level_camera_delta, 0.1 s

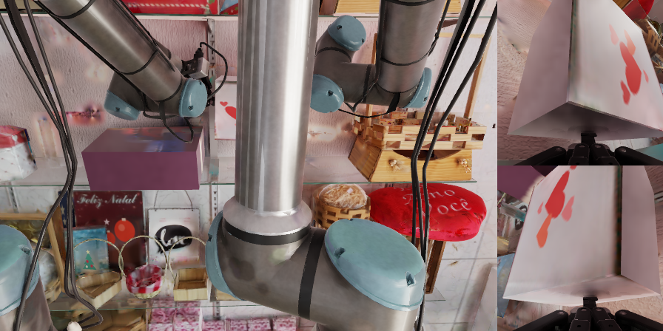R 96 206 964, -34 62 71, -6 -77 64, 0. L -94 207 979, 52 56 64, -7 78 -63, 1. Camera 421, 1 38 93, 100 -1 0

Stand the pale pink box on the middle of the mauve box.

R477495500500498500501 L478496496500498500499
